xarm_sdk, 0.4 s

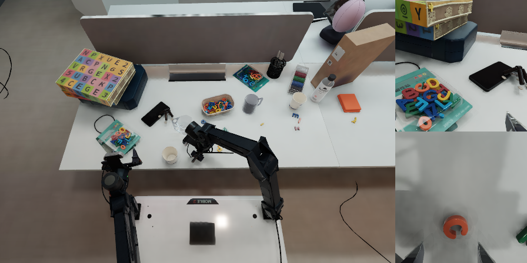R 269 -7 35, 5 8 -100, 82 -58 -1, 43. L 239 340 147, 99 10 -13, 11 -99 7, 88. Camera -104 -2 983, 46 2 -89, 0 -100 -2
right.set_servo_cartesian([268.5, -6.8, 35.2, -179.7, -5.4, 54.7])
right.set_gripper_position(414)
left.set_servo_cartesian([239.0, 339.5, 146.6, 152.2, -81.5, 34.1])
left.set_gripper_position(850)

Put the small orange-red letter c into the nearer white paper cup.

right.set_servo_cartesian([274.0, -4.0, 21.0, -179.7, -6.1, 54.9])
right.set_gripper_position(406)
left.set_servo_cartesian([239.0, 339.5, 146.7, 152.2, -81.5, 33.9])
